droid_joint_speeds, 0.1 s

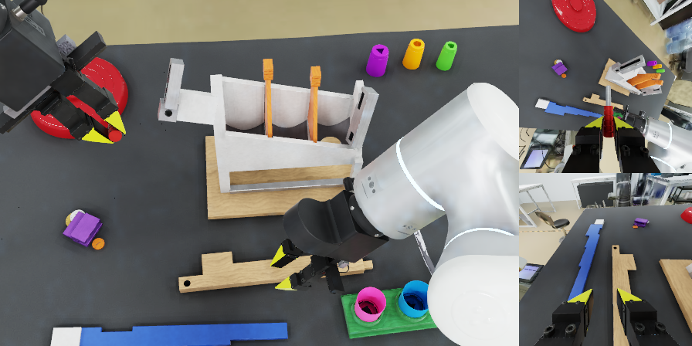R joints 11 -48 7 121 -25 69 -49, 488 12 60, -13 62 -77, 99 11 -7, 31. L joints -43 -27 42 95 -2 23 -26, 560 203 329, 0 -48 -88, 39 -81 44, 13. Camera 182 68 842, 52 -3 -85, -7 -100 0

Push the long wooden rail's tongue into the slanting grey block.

[0.49, 0.04, -0.48, 0.03, 0.45, 0.18, -0.26, 0.64, 0.00, 0.00, 0.00, 0.00, 0.00, 0.00, 0.00, 1.00]
